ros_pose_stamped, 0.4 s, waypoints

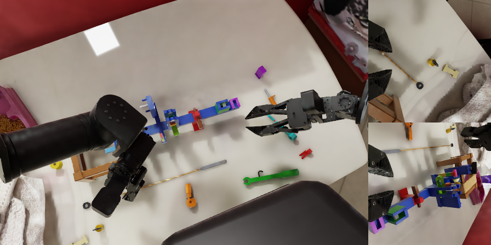R 288 -217 161, 26 78 -57, 95 -32 0, 24. L 222 207 134, -22 43 -88, 75 64 13, 31. Camera 168 29 942, 23 -8 -97, -33 -94 0
right_pose: {position: {x: 0.2876, y: -0.2166, z: 0.1607}, orientation: {x: -0.721, y: -0.517, z: -0.373, w: 0.271}}
right_gripper: {position: 0.0242}
left_pose: {position: {x: 0.2224, y: 0.2075, z: 0.1344}, orientation: {x: -0.392, y: -0.886, z: -0.156, w: 0.191}}
left_gripper: {position: 0.0312}

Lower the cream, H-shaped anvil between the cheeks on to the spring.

right_pose: {position: {x: 0.2877, y: -0.2165, z: 0.1608}, orientation: {x: -0.721, y: -0.517, z: -0.373, w: 0.271}}
right_gripper: {position: 0.0246}
left_pose: {position: {x: 0.1439, y: 0.3393, z: 0.0726}, orientation: {x: -0.554, y: -0.747, z: -0.227, w: 0.290}}
left_gripper: {position: 0.0322}
